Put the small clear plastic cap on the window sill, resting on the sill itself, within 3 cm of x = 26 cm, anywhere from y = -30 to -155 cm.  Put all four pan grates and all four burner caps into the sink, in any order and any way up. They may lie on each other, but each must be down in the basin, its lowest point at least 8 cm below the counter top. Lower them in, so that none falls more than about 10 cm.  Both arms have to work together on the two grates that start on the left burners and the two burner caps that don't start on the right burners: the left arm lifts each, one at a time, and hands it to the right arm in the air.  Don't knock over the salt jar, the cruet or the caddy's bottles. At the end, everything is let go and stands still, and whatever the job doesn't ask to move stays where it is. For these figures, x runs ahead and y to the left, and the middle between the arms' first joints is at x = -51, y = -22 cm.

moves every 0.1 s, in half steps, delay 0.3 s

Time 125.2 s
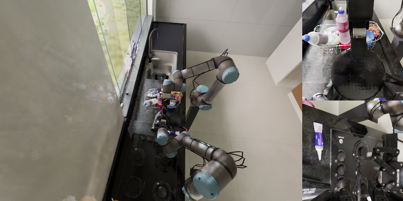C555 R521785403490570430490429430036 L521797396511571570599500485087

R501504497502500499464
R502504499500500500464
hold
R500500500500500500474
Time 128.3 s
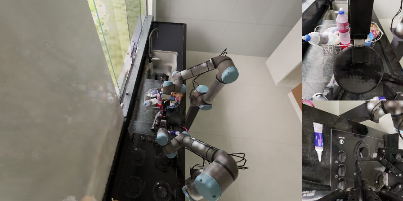C555 R522786403490571430489429430008 L520795394511571570599500485088

R518438737 L491498278460500506500
R522448747 L494522269453500506500
R521460751 L497534263451500507500
R525468754 L498542261450500507500
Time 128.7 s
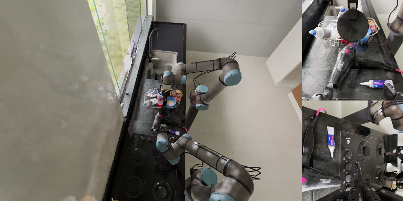C555 R523777424490571430489430430008 L518787376510576565599500485088

R523478755 L497546259450500507500
R523486757 L497548259450500507500
R524494759 L497548259447500506500
R524498759 L499548258447500506500
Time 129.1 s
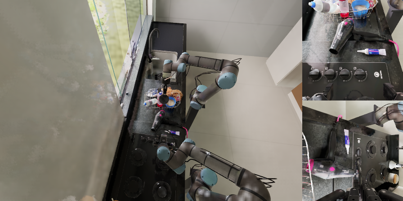C555 R524772450490571430489430430008 L517790351507586551599500485088

R525506761 L499550258447500506500
R525514761502500499493 L497550259449500505500
R525526761 L499564265451500505500
R526536758506500500493 L499574269455500505500
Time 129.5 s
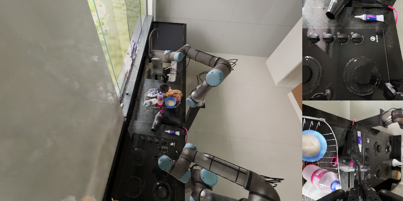C555 R527771485490571430490429430008 L516796319504596528599501486088

R525548756508500499493 L501606298465500504500
R527558756510500499493 L502632327475500502500
R526568754512500498493 L503636378485500501500
R526576752514500497493 L503632418492500501500
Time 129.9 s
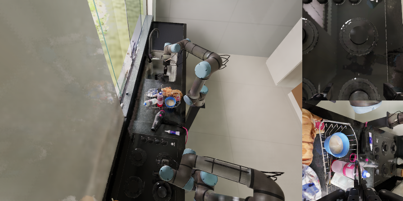C555 R529773516490572431489430429008 L515803291501600508599501486088

R527586749516500498493 L504596452
R526592747518500498493 L504564475
R527600745518500498493 L504536488
R527606743520500497493 L502518495
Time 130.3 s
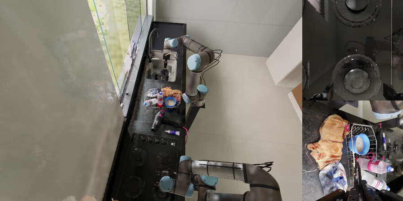C555 R532780543490574434489433427007 L515817275500600501599500486088

R526610741520500497493 L501510497
R525614739522500496493 L501506497
R527616737522500496493 L501504497
R527618737522500496493
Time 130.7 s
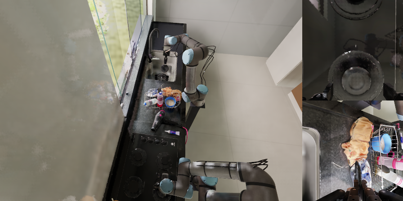C555 R535792575491580440488439421007 L516824272500600500599500486088

R528622734522500496493
R527628732520500497493
R528640723520500497493
R529652715518500498493
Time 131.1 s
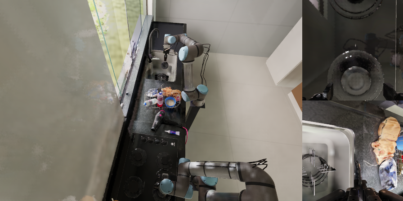C555 R537804600492584447487446417007 L516825272500600500599500486088

R530668697516500498493
R531684684514500497493
R531702659510500499493
R532718639508500499493
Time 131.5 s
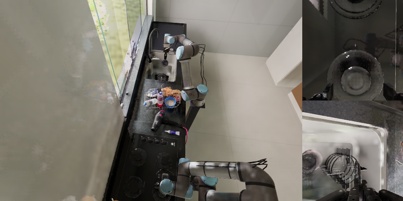C555 R541822631493589455487454412007 L516825272500600500599500486088

R533730616
R534738601
R529730581
R526720567
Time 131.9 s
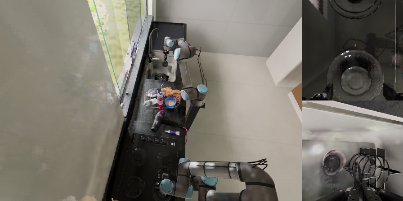C555 R544842649494591459486458410007 L516825272500600500599500486088

R519686546
R513656529
R509606518500500500527
R505568509500500500527
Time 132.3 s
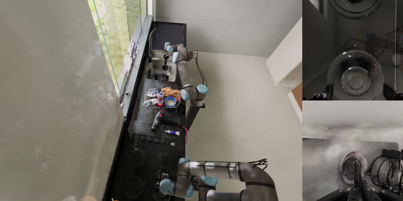C555 R547873661494591460486459410007 L516825272500600500599500486088

R504538505500500500527
R503518503500500500527
R503510503500500500520
R503506501500500500505
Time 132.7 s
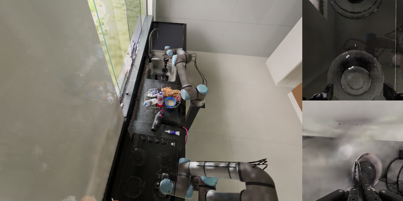C555 R548887664494591460486459410007 L516825272500600500599500486088

R503502501
hold
hold
hold
